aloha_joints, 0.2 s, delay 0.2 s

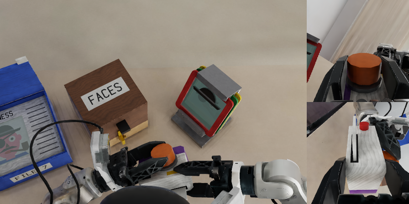R joints -17 -67 5 -28 20 -32 56, 187 -47 184, 6 91 -41, 47 34 82, 44. L joints -12 43 -28 -30 -77 4 -28, 230 -5 200, 36 -85 38, -85 -12 52, 40. Camera -3 -3 859, 45 3 -89, 7 -100 1
[-0.211, 0.753, -0.481, -0.516, -1.349, 0.069, -0.491, 0.50, -0.297, -1.163, 0.092, -0.488, 0.348, -0.556, 0.973, 0.55]

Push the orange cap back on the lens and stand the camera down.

[-0.192, 0.739, -0.499, -0.506, -1.324, 0.063, -0.506, 0.00, -0.289, -1.155, 0.088, -0.489, 0.346, -0.562, 0.978, 0.00]
